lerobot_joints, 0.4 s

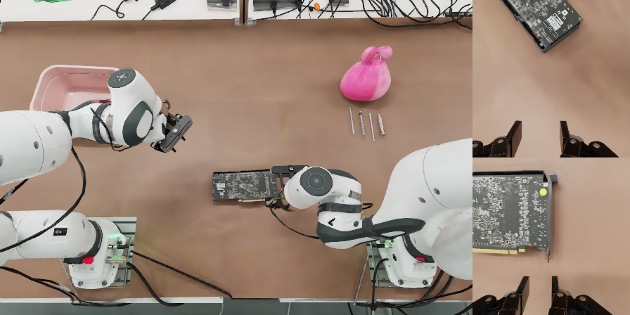R joints 39 3 34 -155 -6 164 75, 107 -107 81, 0 10 -99, 6 -99 -10, 26. L joints 1 -11 -40 -152 -31 143 113, 313 249 151, -9 -19 -98, -80 60 -4, 44. Camera -44 38 1051, 32 1 -95, 0 -100 -1
{"right_j1.pos": 39.0, "right_j2.pos": 3.5, "right_j3.pos": 34.1, "right_j4.pos": -154.9, "right_j5.pos": -6.1, "right_j6.pos": 163.9, "right_j7.pos": 75.1, "right_grip.pos": 31, "left_j1.pos": 0.6, "left_j2.pos": -11.1, "left_j3.pos": -39.8, "left_j4.pos": -152.4, "left_j5.pos": -30.7, "left_j6.pos": 143.3, "left_j7.pos": 112.6, "left_grip.pos": 52}

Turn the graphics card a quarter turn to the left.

{"right_j1.pos": 39.0, "right_j2.pos": 3.5, "right_j3.pos": 34.1, "right_j4.pos": -154.9, "right_j5.pos": -6.1, "right_j6.pos": 163.9, "right_j7.pos": 75.1, "right_grip.pos": 31, "left_j1.pos": -4.0, "left_j2.pos": 1.5, "left_j3.pos": -50.3, "left_j4.pos": -152.0, "left_j5.pos": -19.7, "left_j6.pos": 158.6, "left_j7.pos": 97.3, "left_grip.pos": 52}
